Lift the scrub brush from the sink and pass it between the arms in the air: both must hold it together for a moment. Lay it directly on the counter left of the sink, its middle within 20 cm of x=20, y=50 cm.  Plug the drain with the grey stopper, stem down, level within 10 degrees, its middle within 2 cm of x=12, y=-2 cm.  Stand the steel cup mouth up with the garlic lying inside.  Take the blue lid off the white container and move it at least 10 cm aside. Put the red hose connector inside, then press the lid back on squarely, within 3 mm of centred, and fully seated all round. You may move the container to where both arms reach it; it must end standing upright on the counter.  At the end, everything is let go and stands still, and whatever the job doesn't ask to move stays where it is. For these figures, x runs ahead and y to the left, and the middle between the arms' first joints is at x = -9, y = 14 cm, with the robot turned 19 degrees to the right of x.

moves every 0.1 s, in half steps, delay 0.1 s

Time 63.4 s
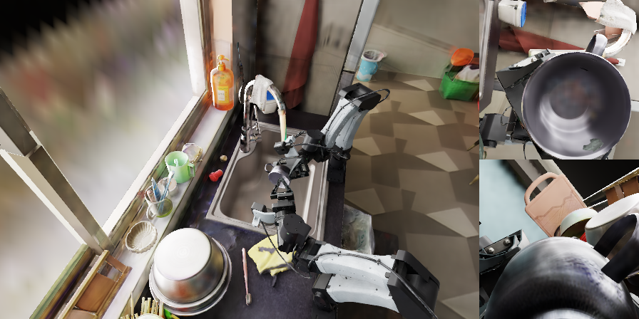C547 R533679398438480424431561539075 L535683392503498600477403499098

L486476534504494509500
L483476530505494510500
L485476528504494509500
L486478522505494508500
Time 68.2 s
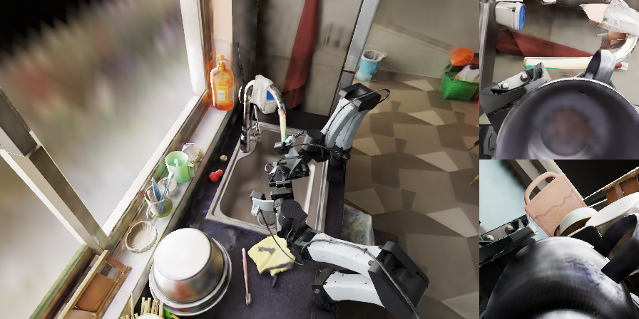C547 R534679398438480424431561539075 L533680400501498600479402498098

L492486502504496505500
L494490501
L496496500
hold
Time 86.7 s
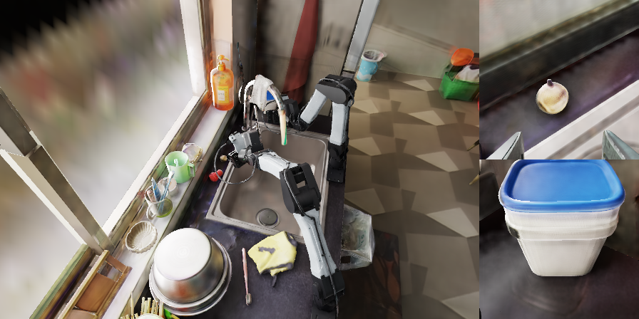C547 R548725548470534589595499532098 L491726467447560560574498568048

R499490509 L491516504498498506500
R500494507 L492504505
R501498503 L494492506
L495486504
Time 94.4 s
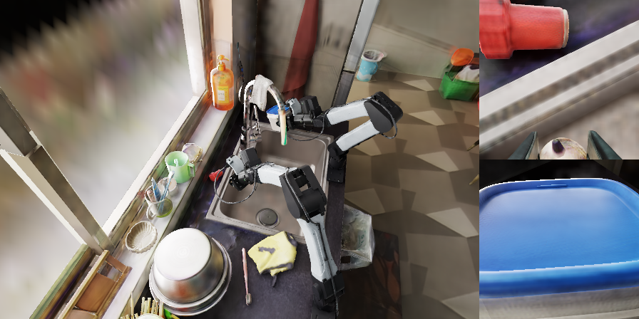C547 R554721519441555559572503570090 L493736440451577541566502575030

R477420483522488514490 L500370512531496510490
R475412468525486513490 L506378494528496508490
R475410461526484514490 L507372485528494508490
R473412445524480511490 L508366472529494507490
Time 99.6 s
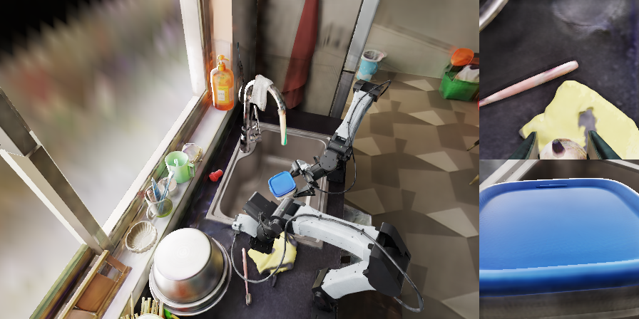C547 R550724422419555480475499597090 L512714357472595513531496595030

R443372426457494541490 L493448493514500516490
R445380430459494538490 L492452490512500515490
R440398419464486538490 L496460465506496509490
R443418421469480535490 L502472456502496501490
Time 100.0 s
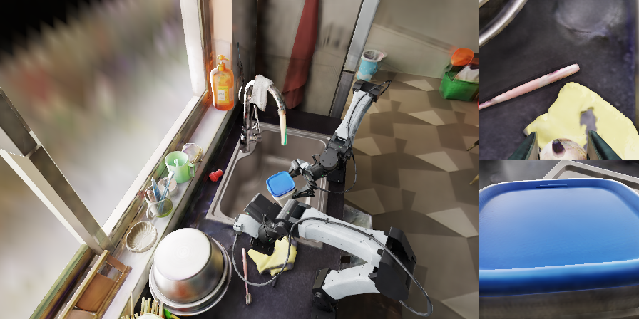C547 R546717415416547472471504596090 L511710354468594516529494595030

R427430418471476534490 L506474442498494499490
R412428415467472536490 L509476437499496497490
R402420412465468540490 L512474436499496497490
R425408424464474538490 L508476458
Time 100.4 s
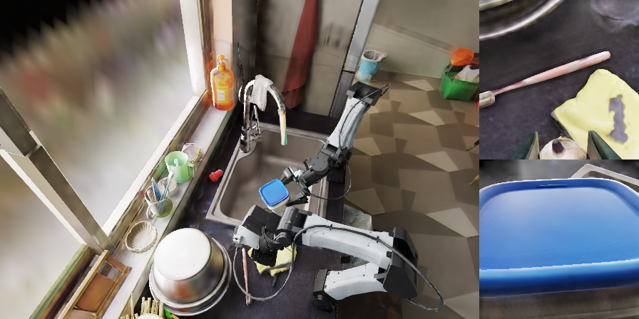C547 R537723408419547465461502592090 L512710342472595511522495597030

R427404425463472540490 L509478463501504503490
R421408426464470541490 L508480458501504503490
R404422427467468541490 L506482442501500503490
R422422441471474538490 L505484458
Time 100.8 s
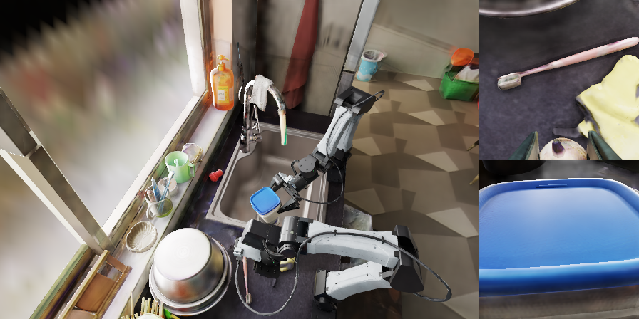C547 R525725400423542453450505586090 L514709332475596509517496598030

R427418437470472540490 L507490459499504502490
R424414433470468543490 L506494457500506500490
R409422430470466543490 L506496442500502500490
R427426447474474538490 L505496458
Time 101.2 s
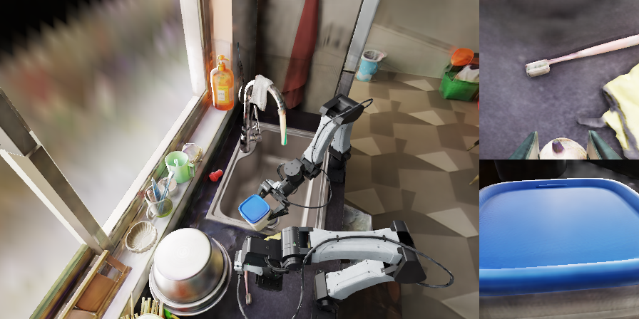C547 R516725393426536443441506580090 L515710324477597507515496599030

R435434449476472537490 L505500458499508502490
R436444448479470537490 L507504452500506500490
R425450443479466537490 L506506438498504499490
R430458453480472535490 L508508432499504497490
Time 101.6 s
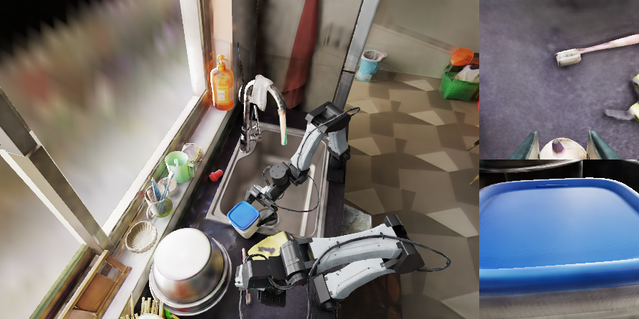C547 R505727387432529433432506573090 L517711315479598506512497599030

R444468462482474531490 L507508429499506497490
R464470467485478528490 L505506439498508499490
R479480477487484525490 L502504437497508501490
R490492489489490521490 L498500432496508502490
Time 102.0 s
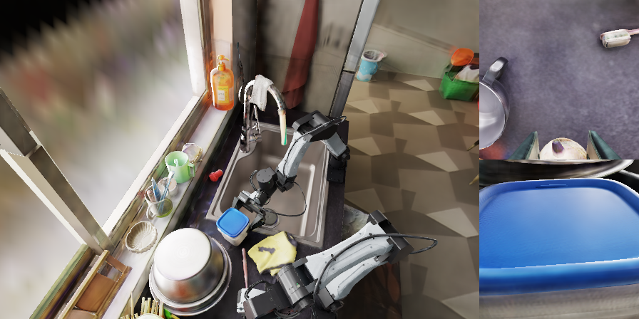C547 R498729382437524426425504566090 L520714303485599505509496599030

R493490496490494520490 L495498433496506502490
R494494498489496517490 L488492438494506506490
R494498501490496512490 L482488443493508507490
R496500502491496511490 L482486446492506509490
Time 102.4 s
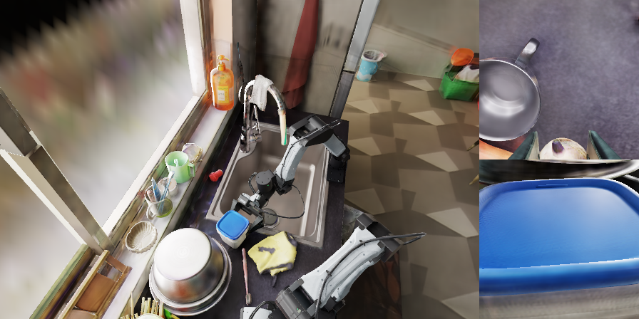C547 R497729381437518424423501564090 L522717293489599506508495600030

R498502503493498507490 L483486452492504509490
R498504503494498506490 L484486459492504509490
R500506504494498506490 L483486463491504506490
R500506504495498504490 L482484472493504507490
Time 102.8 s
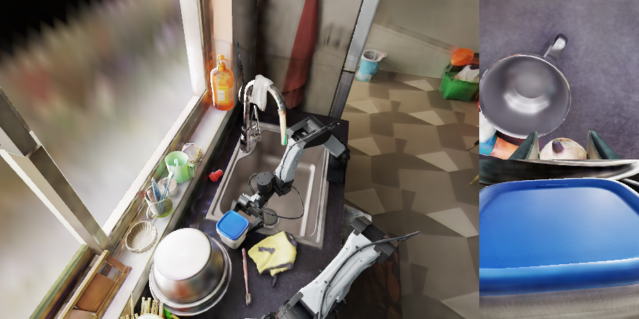C547 R497730380437516424423501564090 L522718289489599506508495600030

R500508504495498504490 L484484473491502506490
R500510504 L487484473491502506490
R500512504 L487484468491500506490
R501514506 L487486465491500506490
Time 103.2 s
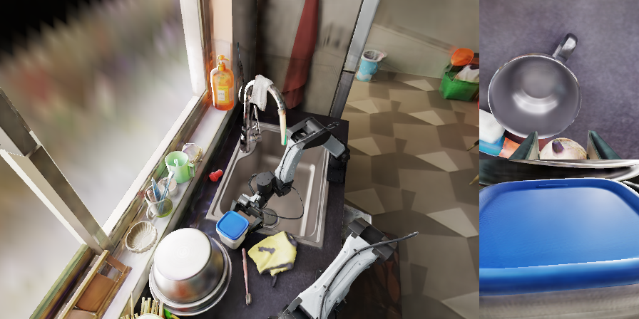C547 R497730380437515424423500564090 L522718286490599506509495600030

R501514506 L486486470491500506490
R501514506 L486484477491502506490
R500514507 L485482483491502506490
R500514507 L486482484493500507490
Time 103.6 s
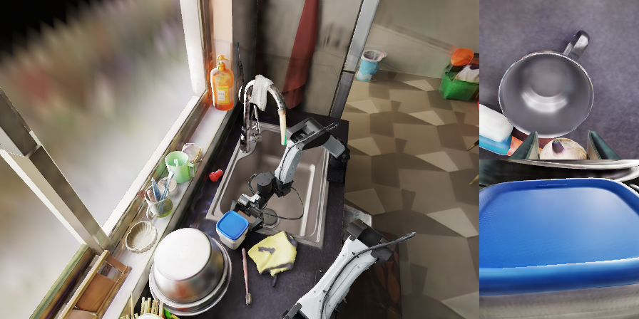C547 R497730380437514424423500564090 L522719285490599506509495600030

R502514508 L486482484493500507490
R503514507 L485482486493500507490
R501512506 L487486487494500506490
R501512506 L491490492495500504490
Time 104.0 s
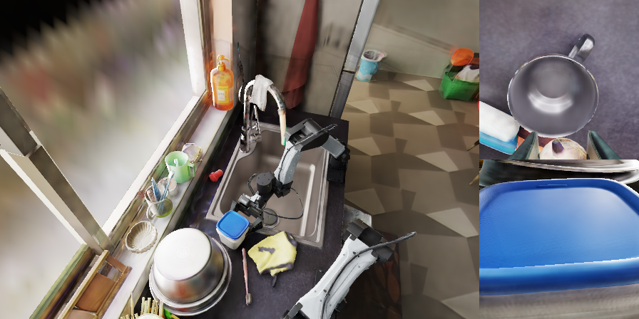C547 R497730380438512423422500562090 L521717283488599503509498600030

R502512504 L495496497
R502512504
R502512504
R502512504
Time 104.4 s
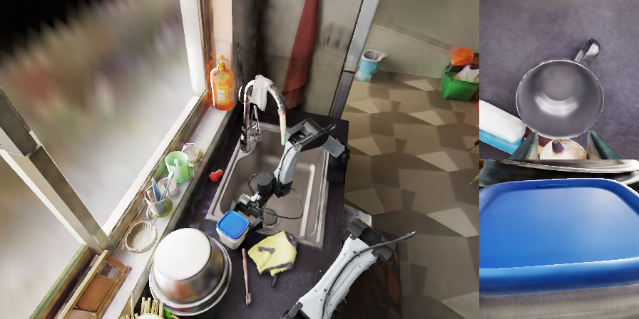C547 R497730380438512422422500562090 L520717282487599502508499600030

R502512504
R502512504
R502512504
R502512504
R502512504
R501512503
R501510503
R501510503
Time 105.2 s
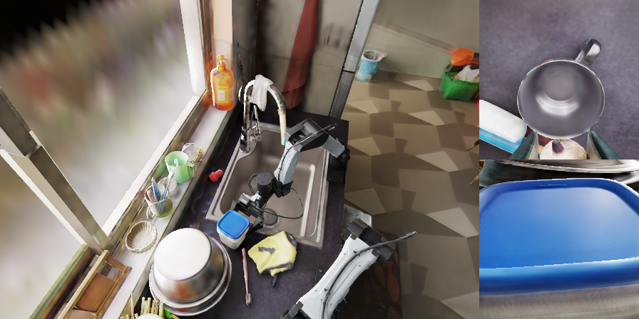C547 R497730381438511422422500563090 L520716282487599502508499600030

R502510501
R502510501
R500506500
R500506500
R499506502
R500506500
R500506500 L500520500
R500506500 L498540499
R500506500 L498554499
R500506500 L498560499
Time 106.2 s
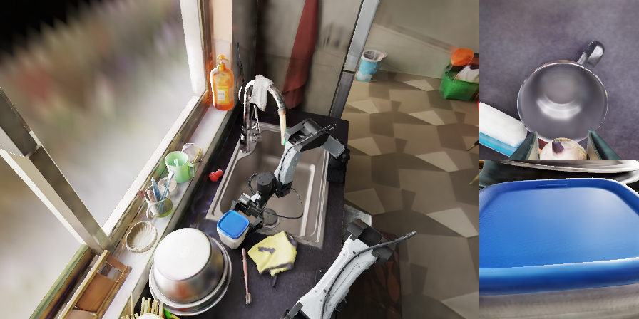C547 R497730381438511423422500563090 L520720283487599502508499600030

R500506500 L495556497
R500506500 L495554497
R500506500 L497538498
R500506500 L497534498
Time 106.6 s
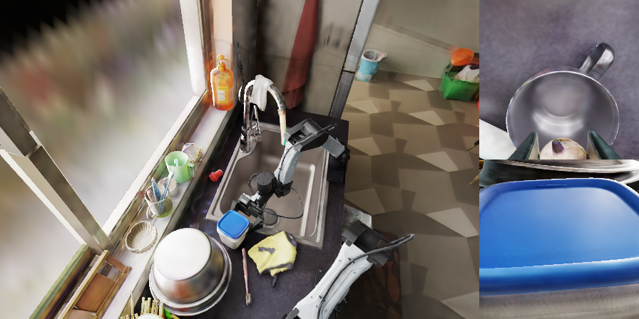C547 R497730381438511423422500563090 L520726282486599501508500600030

R500506500 L498534499
R500506500 L501538503
R499506502 L504532505
R500506500 L502528504
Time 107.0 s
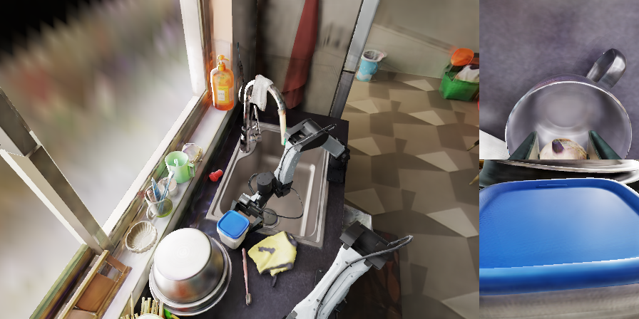C547 R497730381438511423422500563090 L519729282486599500508501600030

R500506500 L502528504
R500506500 L504532505
R500506500 L506536506505502496490
R500506500 L506528506505502496490
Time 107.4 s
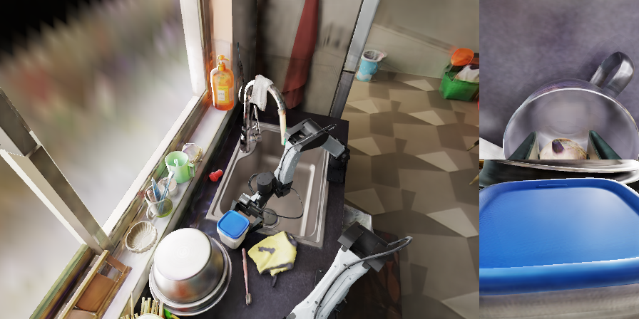C547 R497730381438511423422500563090 L519732281485599500508501600030

R500506500 L504522505
R500506500 L504516505504502498514
R500506500 L506516506505500496510
R500506500 L506516509505500496509
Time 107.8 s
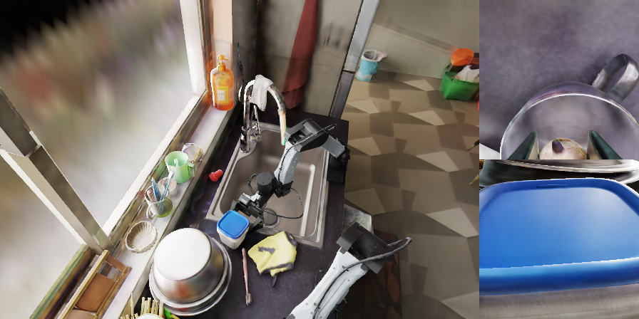C547 R497730381438511423422500563090 L519732281485599500508501600041

R500506500 L506516509505502496500
R500506500 L505514508505502496500
R500506500 L504510505
R500506500 L501504503
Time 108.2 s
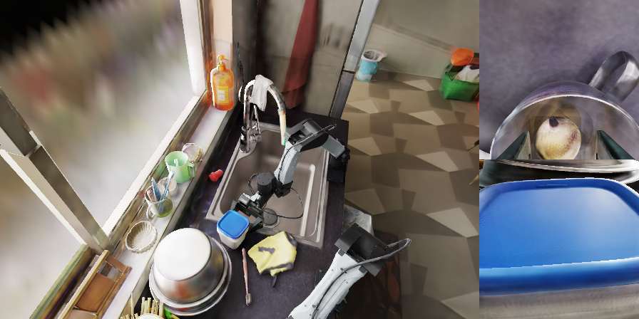C547 R497730381438511423422500563090 L520734282487599502508499600040

R500506500
R500506500
R500506500
R500506500
R500506500
R500506500
R500506500
R500506500 L499472502
R500506500 L499444502
R500506500 L495420516499502502500
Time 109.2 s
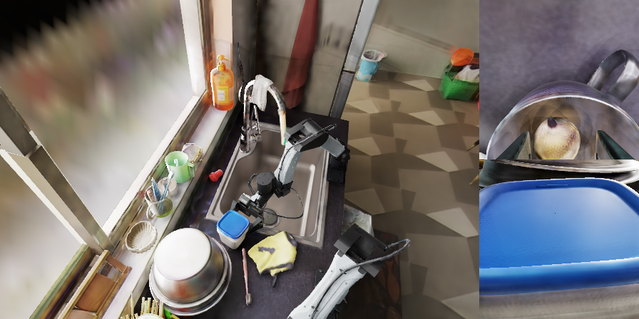C547 R497730381438511423422500563090 L520732282488599503509499600040

R500506500 L491408530498506503500
R500506500 L492420561501510503500
R500506500 L494436579504510500500
R500506500 L497450583506508499500
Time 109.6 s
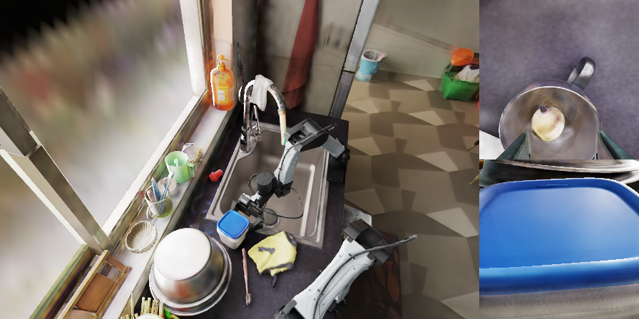C547 R497730381438511423422500563090 L517721291486599503518500598040

R500506500 L495452582504508500500
R500506500 L492452580502506504500
R500506500 L488452582502506504500
R500506500 L490460560
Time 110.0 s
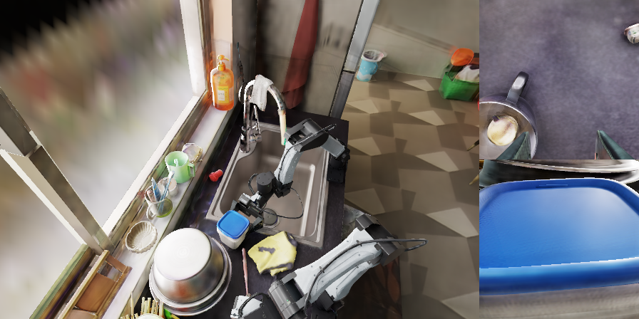C547 R497730381438511423422500563090 L516717303486599505526499596040

R500506500 L491462558501500503540
R500506500 L490462565500502504540
R500506500 L487456577498506506540
R500506500 L489458555498502506519
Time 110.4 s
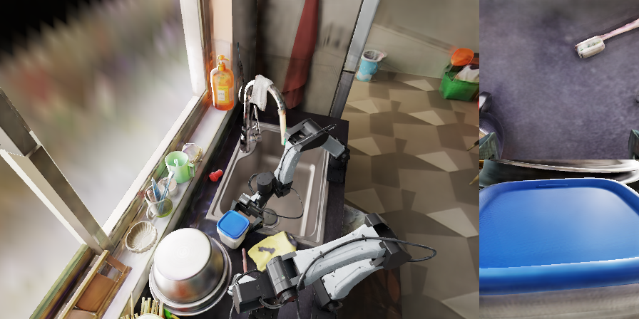C547 R497730381438511423422500563090 L514713317486599508535497594093

R500506500 L488460552498500506510
R500506500 L488464556498500506500
R500506500 L483462575498506506500
R500506500 L486468552497500505500
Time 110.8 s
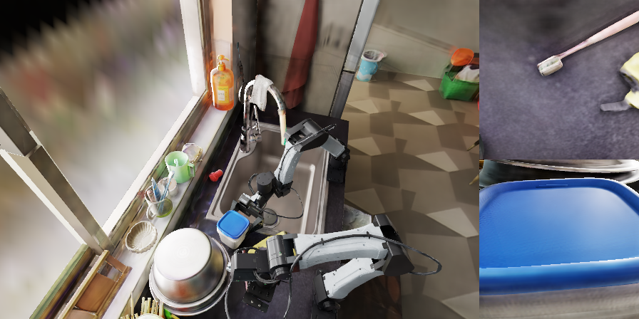C547 R497730381438511423422500563090 L512709327486598511541496591098

R500506500 L482472550497498505500
R500506500 L479478555495500504500
R500506500 L475478572497506505500
R500506500 L477480554497502505500
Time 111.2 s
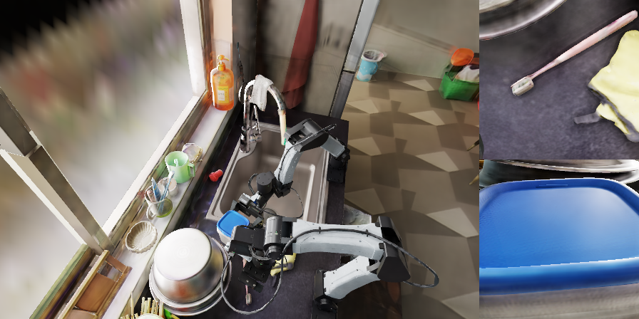C547 R497730381438511423422500563090 L511707339487598512549496587098

R500506500 L474480552497500508500
R500506500 L468478558498502511500
R500506500 L462476575498506511500
R500506500 L465478558500504512500
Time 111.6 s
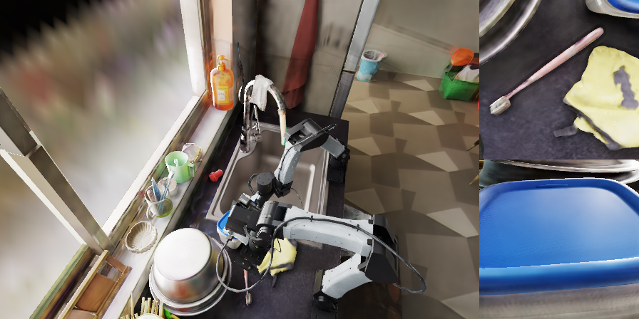C547 R497730381438511423422500563090 L509706349488598512553496584098

R500506500 L465480558500504512500
R500506500 L466480561500504512500
R500506500 L462478571500506512500
R500506500 L464480565500506512500
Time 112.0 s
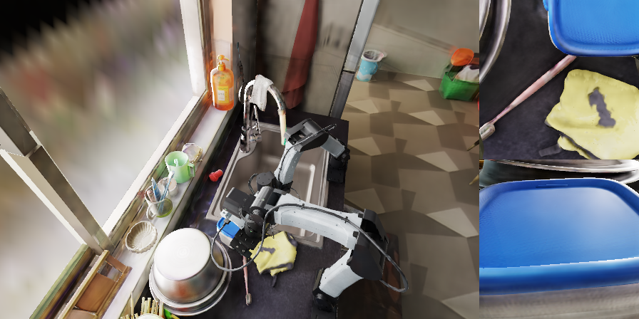C547 R497730381438511423422500563090 L506705361488598514560496580098

R500506500 L468480551500502512500
R500506500 L470480540500500512500
R500506500 L473480535500500512500
R500506500 L475482529500500512500
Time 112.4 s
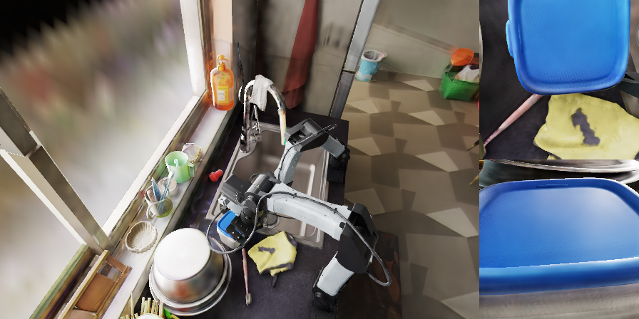C547 R497730381438511423422500563090 L504704367487598515563497578098

R500506500 L476484523501500510500
R500506500 L477484521501498510500
R499506502 L477484521501498510500
R500506500 L479484522501500510500
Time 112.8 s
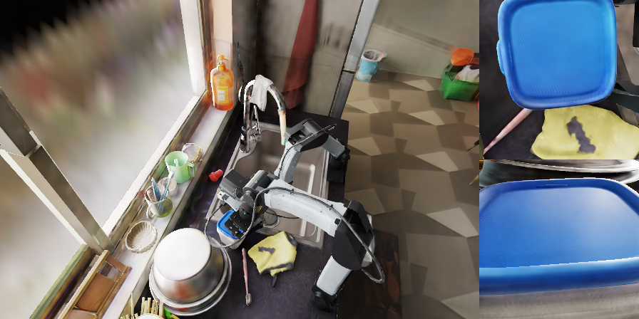C547 R497730381438511423422500563090 L503704370487598515564497577098

R500506500 L477484521499500509500
R500506500 L478486517499498509500
R500506500 L481486512499496509500
R500506500 L486488503499496509500
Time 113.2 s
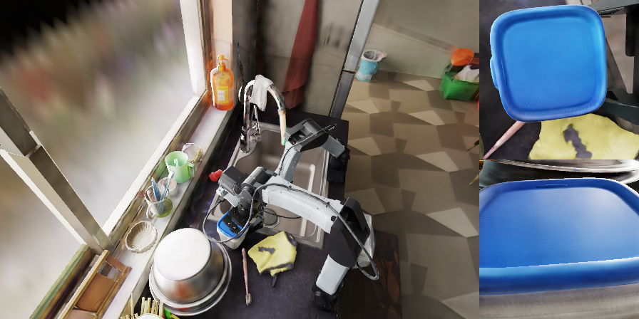C547 R497730381438511423422500563090 L502704373487598516565497576098

R500506500 L485486502499496509500
R500506500 L485486502499496509500
R500506500 L485486502499496509500
R500506500 L487488501500496507500
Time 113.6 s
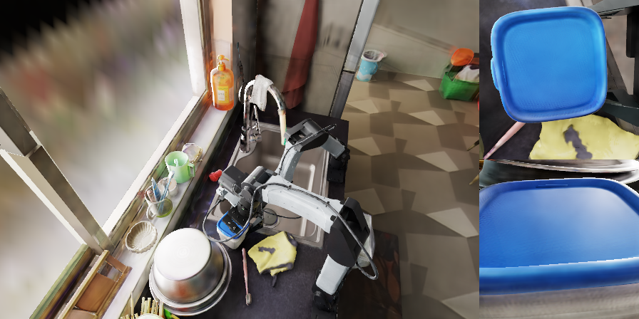C547 R497730381438511423422500563090 L501703373485598515565498576098

R500506500 L492492502500498504500
R500506500 L494496501
R500506500 L497498501
R500506500
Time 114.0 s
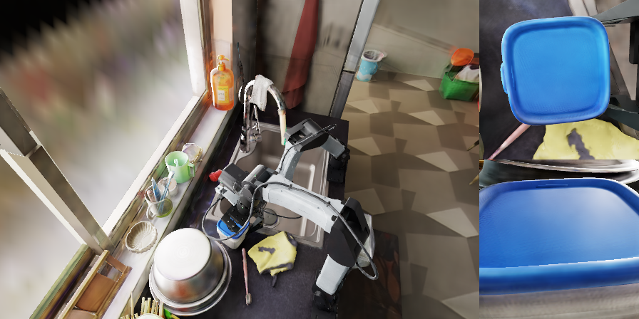C547 R497730381438512423422500563090 L500702373483597515564500577098

R500506500
R500506500
R500506500 L503526495496496495500
R500506500 L505548492491494487500
R500506500 L509570487487490483500
R500506500 L512582481485490479500
R500506500 L508576484487490483500
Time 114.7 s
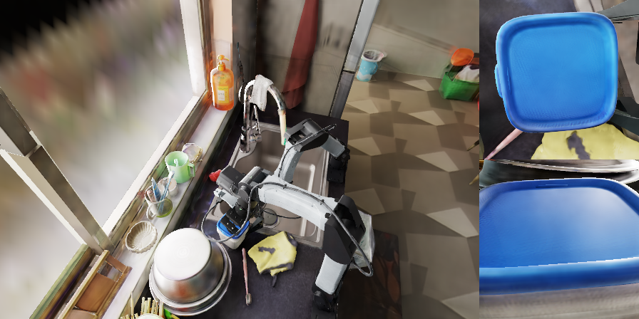C547 R497730381438512423422500563090 L500711372490599509562499579098

R500506500 L502564489492492490500
R500506500 L493546496496494495500
R500506500 L489536502
R500506500 L482522505
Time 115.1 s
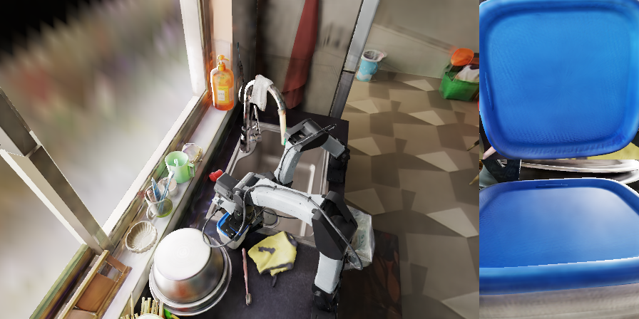C547 R497730381438512423422500563090 L499717373492599507560499580098

R500506500 L480516509
R500506500 L477506509
R500506500 L477498509
R500506500 L481498507
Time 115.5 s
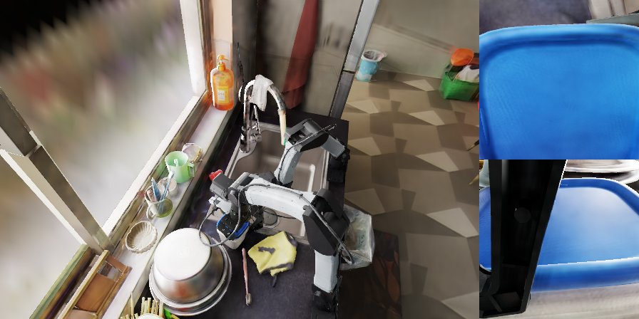C547 R497730381438511423422500563090 L496719375492599506560499580098

R500506500 L485500505
R500506500 L488502504
R500506500 L490504501
R500506500 L494502498
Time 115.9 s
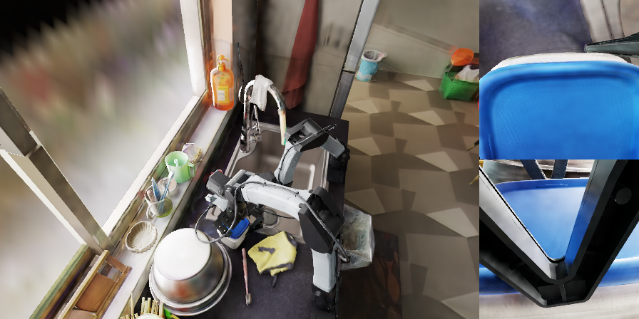C547 R497730381438511423422500563090 L493718378491599507560500580098

R500506500 L499502494496500495460
R500506500 L503502492497500493460
R500506500 L505502492499500494460
R500506500 L505502492498500496460
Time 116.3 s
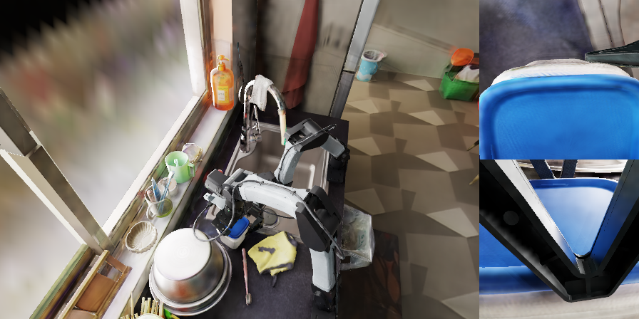C547 R497730381438511423422501563090 L492718378491599507560500580096

R500506500 L505502492498498496460
R500506500 L505502492
R500506500 L505502492
R500506500 L504502493
R500506500 L504502493
R500506500 L503502492
R502506501 L504502493
R500506500 L504502493
R500506500 L504502493
R500506500 L504502493
R500506500 L503502495
R500506500 L503502495
R500506500 L503502495
R500506500 L503502495
R500506500 L503502495
R500506500 L503502495
R500506500 L503502495
R500506500 L503502495
R500506500 L503502495
R500506500 L503502495
R500506500 L503502495
R500506500 L503502495
R500506500 L502502497
R500506500 L502502497
R500506500 L502502497
R499506502 L502502497
R500514500 L502502497
R500522500 L502502497
R499520502 L502488497
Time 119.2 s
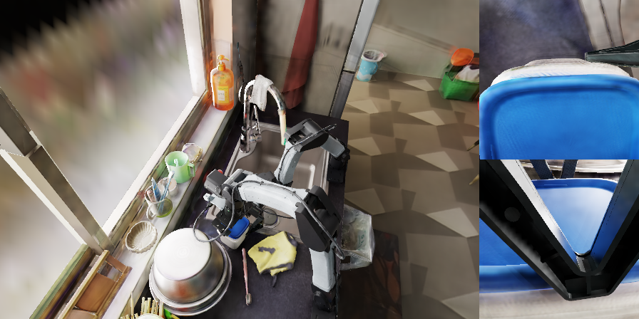C547 R497730381438510422422500562089 L493718378492599507559499581096

R499520502 L502474497
R499520502 L502460497
R498520503505502496490 L499448497
R497520505505504496490 L497448501
